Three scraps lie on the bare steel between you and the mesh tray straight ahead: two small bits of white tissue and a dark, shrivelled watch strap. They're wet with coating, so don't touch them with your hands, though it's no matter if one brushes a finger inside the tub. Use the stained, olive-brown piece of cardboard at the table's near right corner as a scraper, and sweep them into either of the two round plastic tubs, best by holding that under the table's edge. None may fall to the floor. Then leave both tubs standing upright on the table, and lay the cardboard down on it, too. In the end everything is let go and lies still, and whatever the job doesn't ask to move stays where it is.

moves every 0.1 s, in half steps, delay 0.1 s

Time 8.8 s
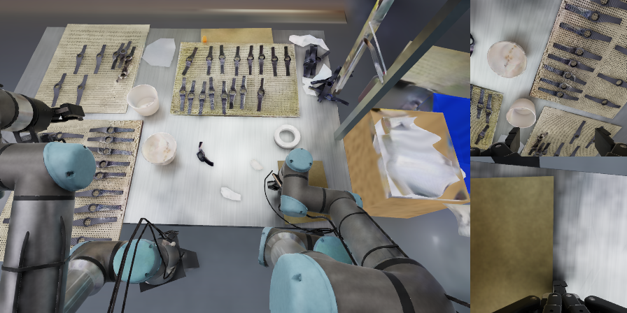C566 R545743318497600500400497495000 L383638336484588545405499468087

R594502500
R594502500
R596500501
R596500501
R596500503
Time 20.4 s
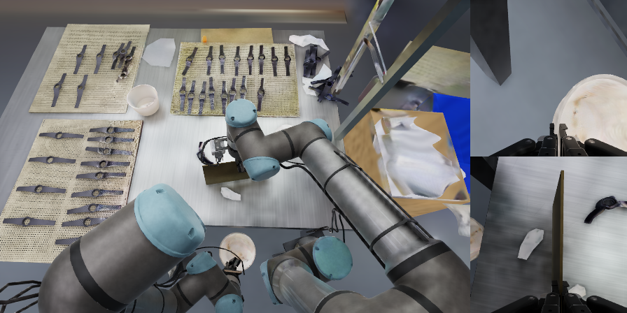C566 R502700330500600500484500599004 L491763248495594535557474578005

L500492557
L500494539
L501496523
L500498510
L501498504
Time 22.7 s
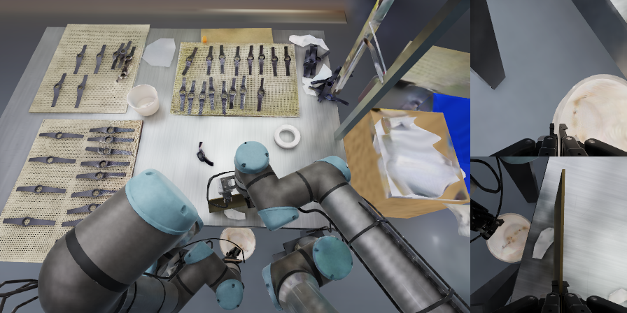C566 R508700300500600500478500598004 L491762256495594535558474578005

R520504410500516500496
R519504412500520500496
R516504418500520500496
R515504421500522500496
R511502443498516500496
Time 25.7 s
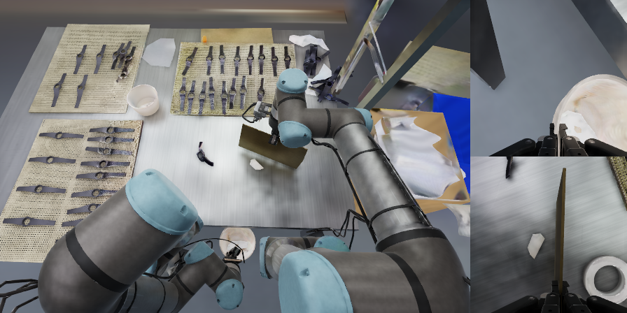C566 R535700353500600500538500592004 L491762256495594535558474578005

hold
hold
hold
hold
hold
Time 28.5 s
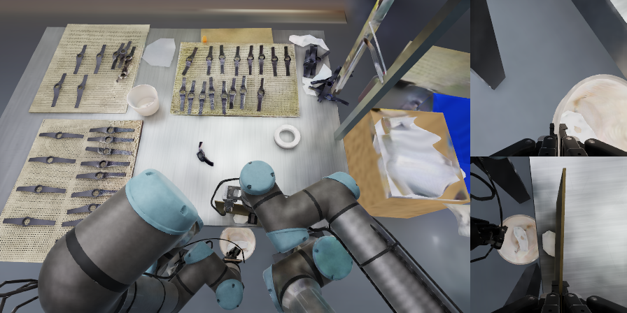C566 R514701288505600500512500599004 L491762256495594535558474578005

R493502437500482500496
R495502458500488500496
R498486489500494500496
R499470514
R496438556500496500496
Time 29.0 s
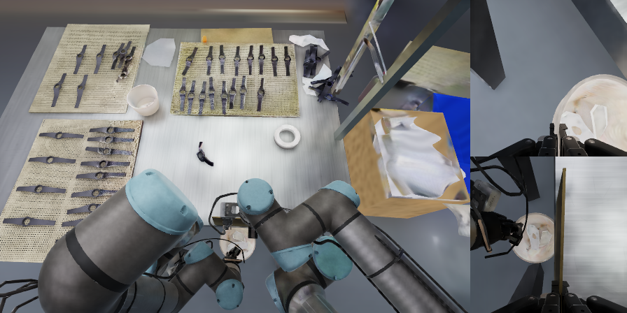C566 R513701280505600500504500600004 L491762256495594535558474578005

R492412590
R466418634500486500496
R441430667500476500496
R417452691500468500496
R397472707500462500496
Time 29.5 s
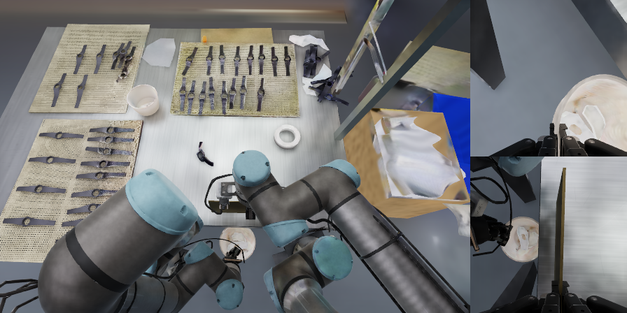C566 R509691294505600500498500600004 L491762256495594535558474578005

R387484715500458500496
R382492718500458500496
R380496719500456500496
R378498719502456500496
R378500717502456500496
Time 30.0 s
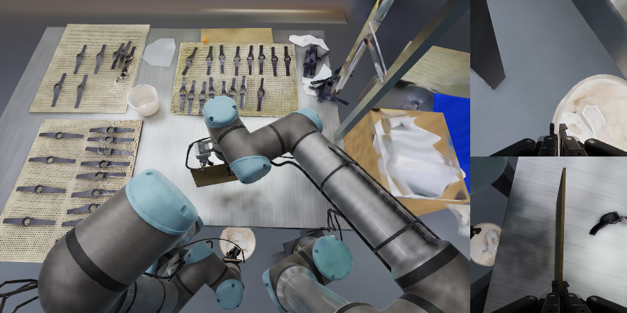C566 R493688326505600500478501597004 L491762256495594535558474578005

R376500716502456500496
R376500716502456500496
R376500716500456500496
R380506711500456500496
R383510704500458500496
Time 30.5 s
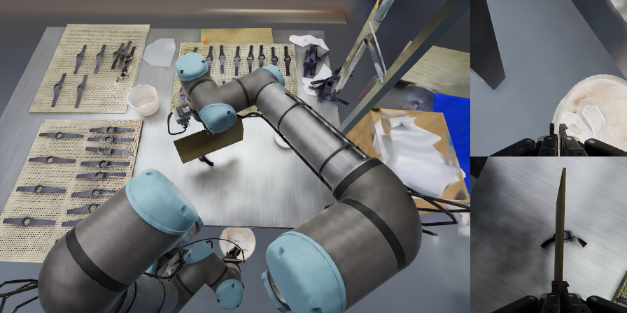C566 R474687359504600502456500590004 L491762256495594535558474578005

R407540662500466500496
R431566620500474500496
R457582574500484500496
R474586541500490500496
R487566522
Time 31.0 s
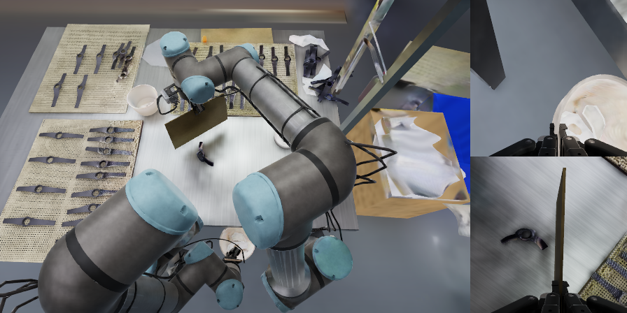C566 R462694381504600502442500582004 L491762256495594535558474578005

R494544509
R497528503
R498514502
R498508500
hold
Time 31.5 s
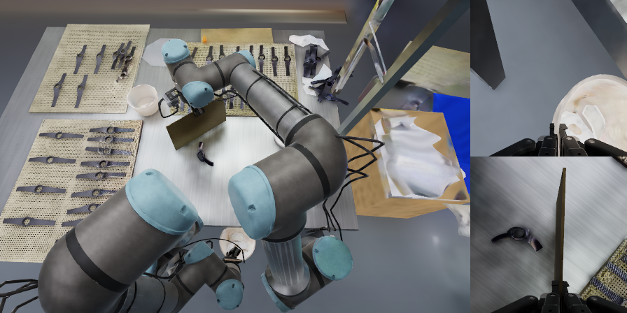C566 R461701383504600503441500581004 L491762256495594535558474578005

hold
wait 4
R512498484
R525498469
R549498437
R569496411
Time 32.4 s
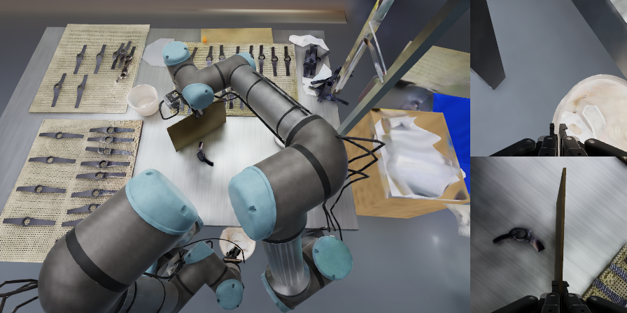C566 R461702381504600502440501580004 L491762256495594535558474578005

R586496388502498500496
R595496374
R602498365
R606498362
R607500360500504500496
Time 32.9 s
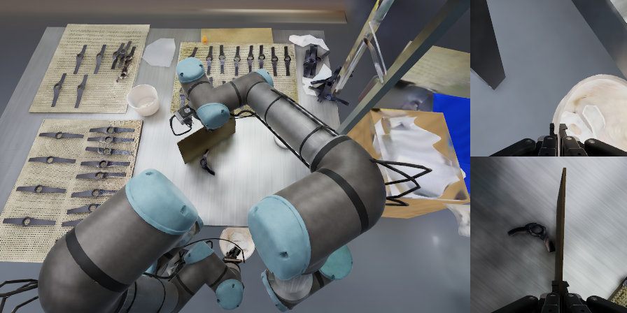C566 R474701365504600503440500580004 L491762256495594535558474578005

R609500360500508500496
R607500360500512500496
R607500360500516500496
R603500357500518500496
R602500355500520500496
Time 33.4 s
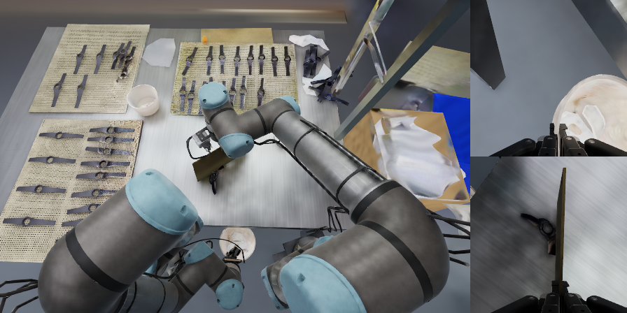C566 R490701344504600502443500582004 L491762256495594535558474578005

R598502354500524500496
R594502353500526500496
R579502372500524500496
R565502389500522500496
R545502424500516500496
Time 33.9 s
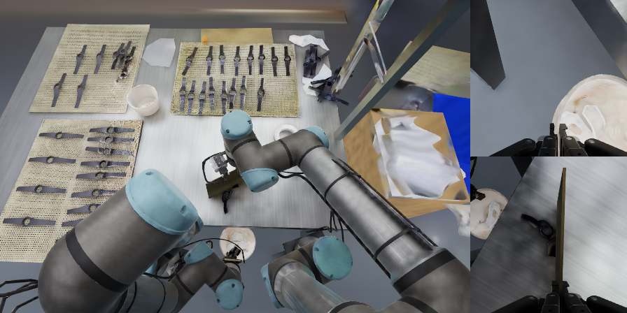C566 R504701322504600502453500588004 L491762256495594535558474578005

R529500453500510500496
R516500475500506500496
R509500488
R503500495
hold
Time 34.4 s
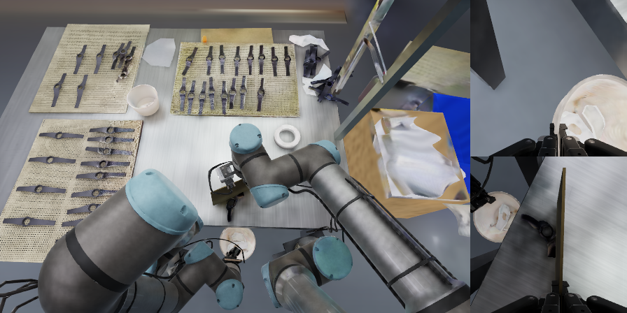C566 R508701315504600502458500591004 L491762256495594535558474578005

hold
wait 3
R507500485500506500496
R513500468500510500496
R521500449500516500496
R526500436500520500496
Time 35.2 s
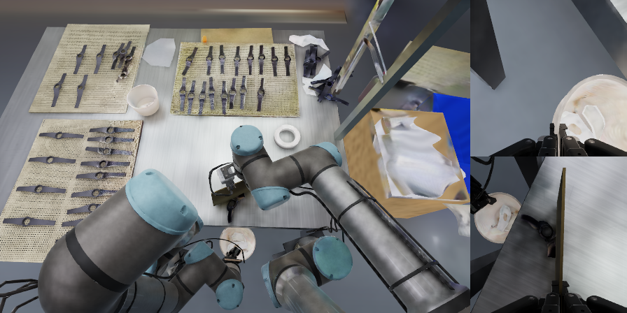C566 R509701313504600502460500592004 L491762256495594535558474578005

R529500426500522500496
R530500421500524500496
R526500418500526500496
R525502415500526500496
R521502414500526500496
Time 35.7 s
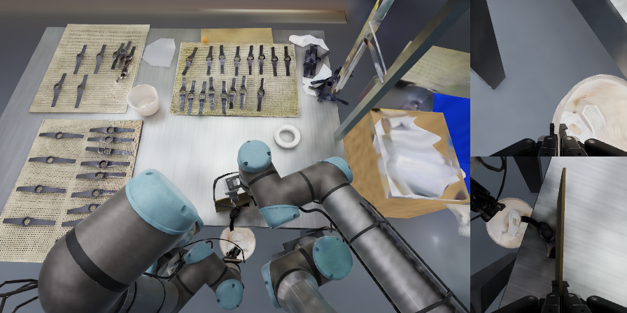C566 R513701302504600501471500596004 L491762256495594535558474578005

R519502414500526500496
R517502414500526500496
R515502413500524500496
R514500417500524500496
R512500419500522500496
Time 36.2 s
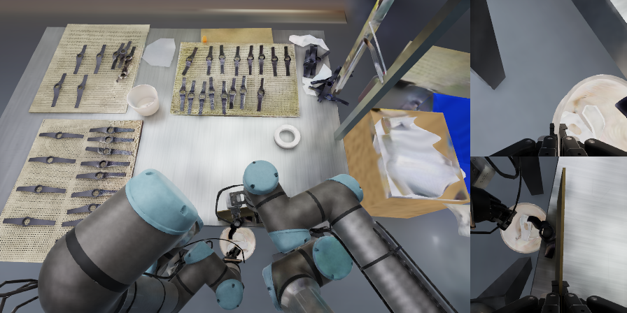C566 R516701289504600501484500599004 L491762256495594535558474578005

R509500441500516500496
R505500460500510500496
R503500478
R501500488
R501500494
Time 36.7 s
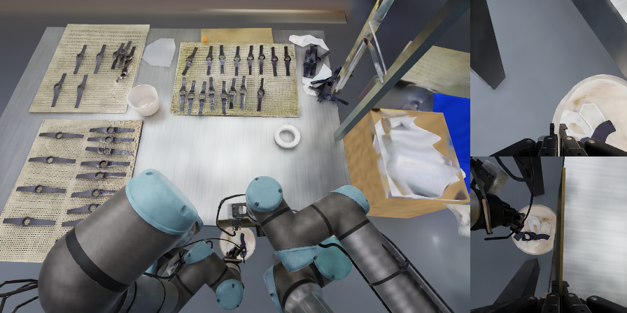C566 R517701281504600500492500600004 L491762256495594535558474578005

hold
hold
hold
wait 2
R500496520500496500496
R500492539500490500496
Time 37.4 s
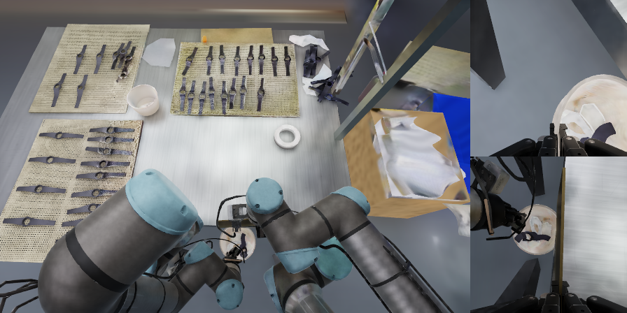C566 R517701281504600500493500600004 L491762256495594535558474578005

R500482584500480500496 L500504482
R501472623502472500496 L498508461
R505464665502462500496 L499510440
R508458696502456500496 L498512426
R526456715505446503496 L497494438
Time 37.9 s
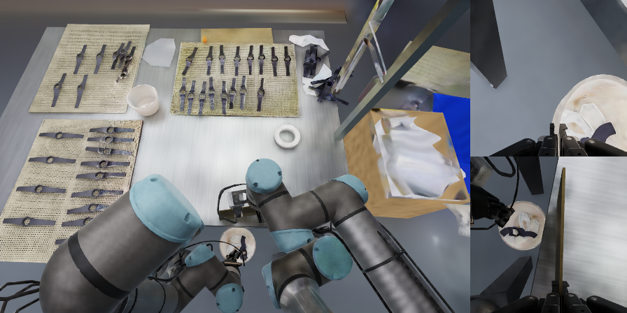C566 R517699294504600501481500598004 L491763253495594535558474578005

R545456723509438506496 L495474456
R587462708517426514496 L492428474
R623470687524418522496 L491388486
R660480646532414530496 L490342492
R638488600529432527496 L491366496
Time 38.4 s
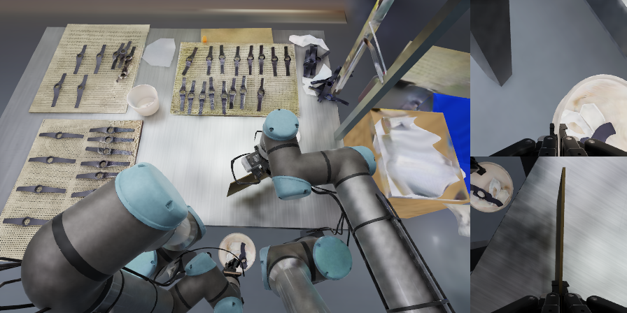C566 R526693324498600506450493586004 L490756246495594535558474578005

R654496571532432530496 L488342499
R625498546527448524496 L489384502
R639508531528446529496 L488360508
R613508519523460526496 L490392506
R632516513526454532496 L489364512500496498495
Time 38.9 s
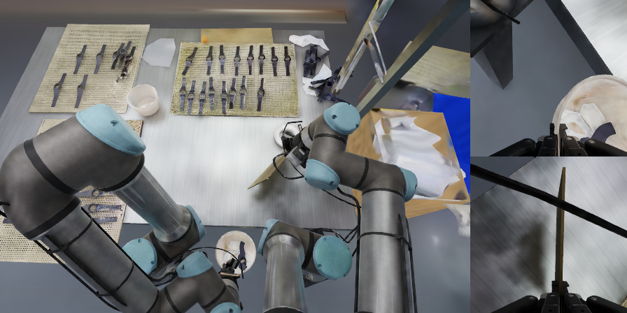C566 R546692335479596516427474563004 L489735246495594535558474578005

R607512509521464527496 L492394508
R633526503524458538496 L491408559502476498495
R656538498528452547496 L490426610502458498495
R683556489529448562496 L489454663504436499495
R698570482531446572496 L485476697505420497495
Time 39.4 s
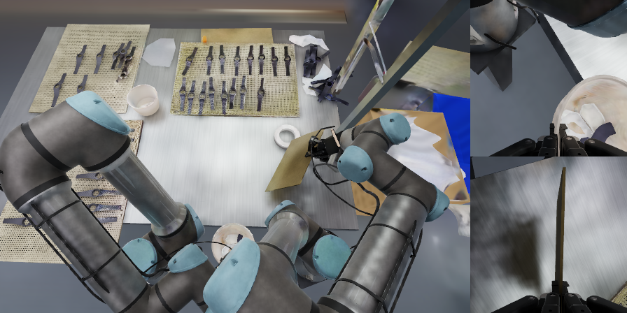C566 R565696336458589519422454542004 L488720252493593535551473582005

R705586471529450582496 L474492711504408499495
R707600462527454590496 L461504715504400499495
R703610455524458593496 L450512700504400499495
R698620447520460595496 L443516686502400500495
R692624446518460596496 L450536643502422500495
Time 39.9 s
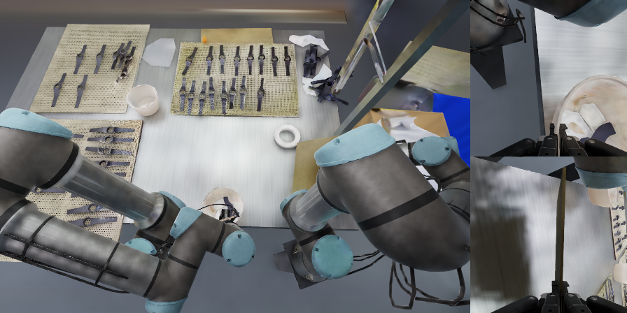C566 R595709332421561513441421515004 L484719283478593530508471595005

R689628443516462596496 L461554604500440500495
R654630452514468585496 L474564564500464500495
R622630459510474576496 L484570535500480500495
R574618471508482557496 L490556518500490500495
R537606482505488544496 L494538509
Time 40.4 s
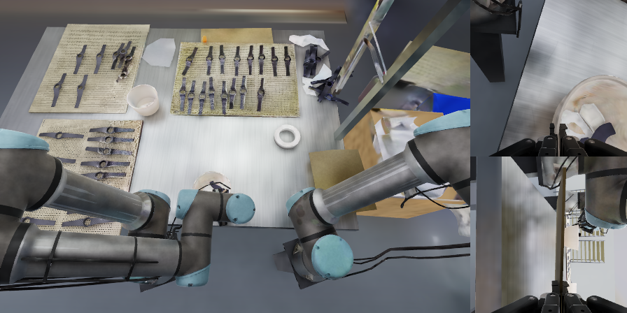C566 R620727325402518499482402501004 L478726298470593522479471593005

R511592488501494531496 L497522505
R495582493501498523496 L498512502
R493558496501498515496 L498506502
R495538497500500508496
R498522498
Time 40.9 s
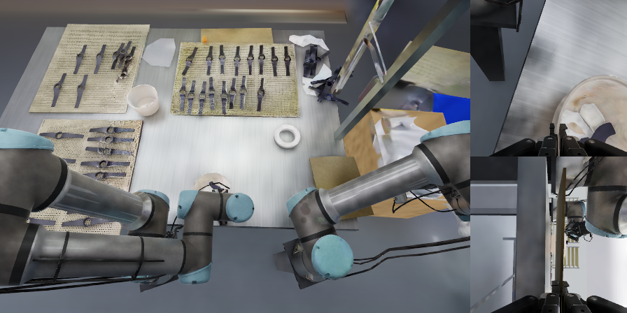C566 R623740323400501496499400500004 L478730298470593522478471593005

R500512500
R500508500
R502506500
R502504500
hold
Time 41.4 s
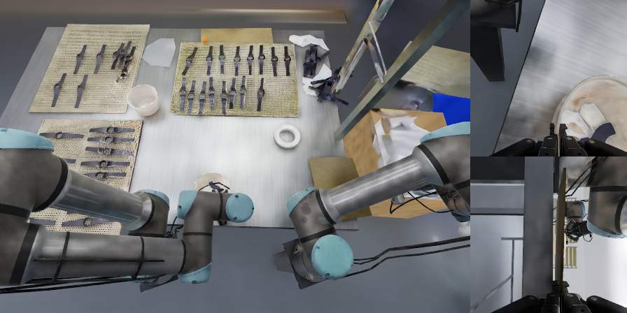C566 R623742323400500496500400500004 L478730299470593522478471593005

hold
hold
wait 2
R500498498500500502536 L502498500500500500523
R500498498500500502536 L502498498500500500523
R502498498500500502536 L502496498500500500523
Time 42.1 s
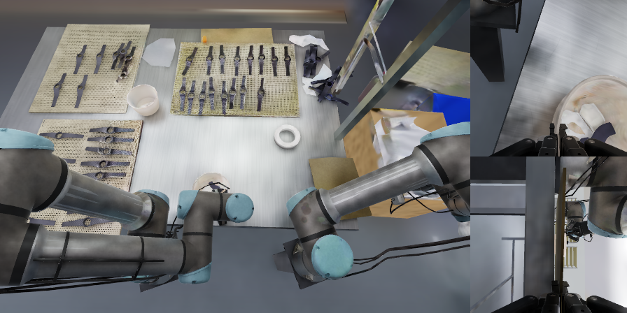C566 R623742323400500496500400500004 L478730299470593522478471593005

R502500498500500500536 L502496498500500500523
R516500500500500500522 L507482495500500500511
R531500501500500500507 L512468492
R559500503 L520440484
R583500504 L527416479
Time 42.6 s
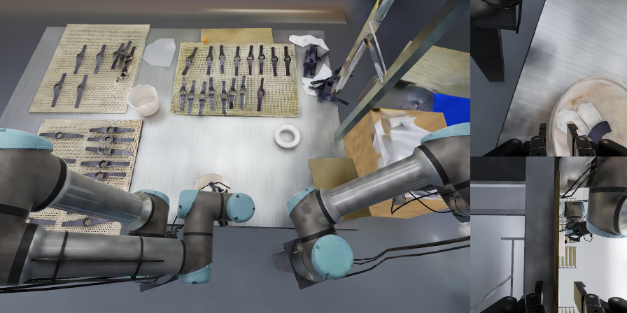C566 R625742323400500496500400500039 L478728298470593522478471593028

R601500506 L535396473
R611500506 L537384471
R601500506 L535394473
R589500505 L530406476
R561500503 L520434482
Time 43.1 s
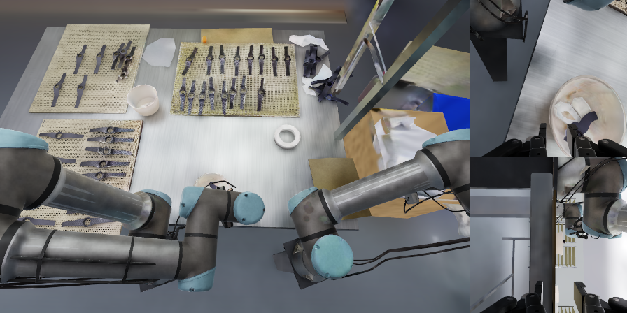C566 R639742324400500496501400500039 L483713295470593522478471593028

R538502502 L513458488
R520502500 L508478493
R510502500 L503490497
R504500501 L502496498
R502500500
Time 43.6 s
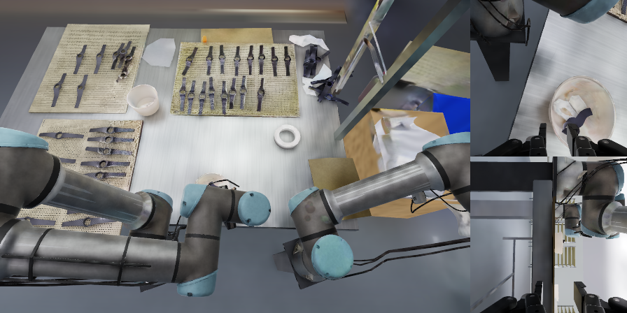C566 R645742324400499496501400500039 L485707293470593522478471593028

hold
hold
hold
hold
hold
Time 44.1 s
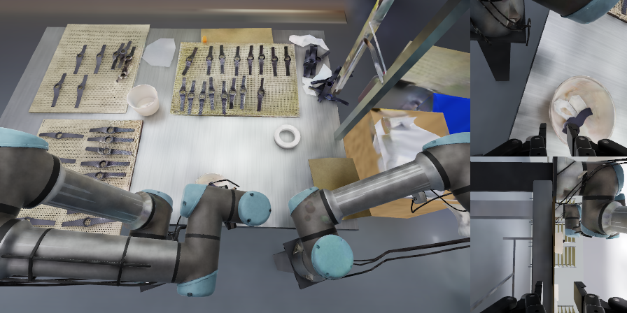C566 R645742324400500496500400500039 L485706293470593522478471593028

hold
hold
hold
hold
hold
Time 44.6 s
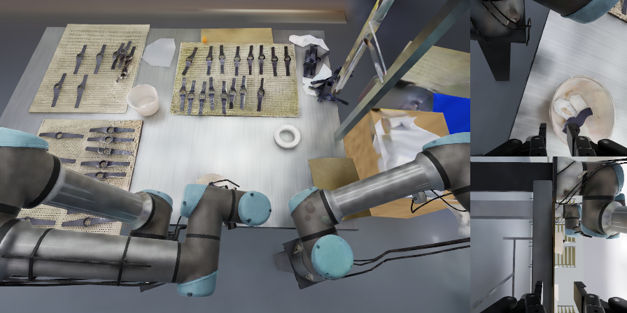C566 R645742324400500496500400500039 L486706293470593522478471593028

hold
hold
hold
hold
hold
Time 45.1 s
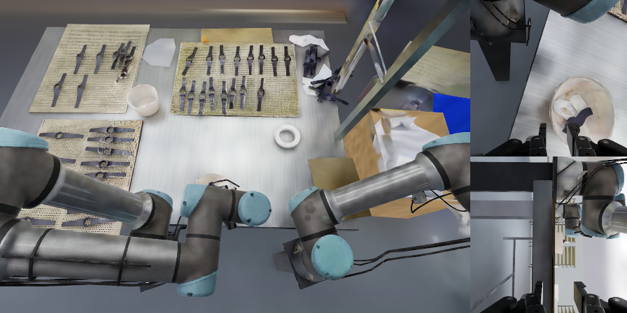C566 R645742324400500496500400500039 L486706293470593522478471593028

done
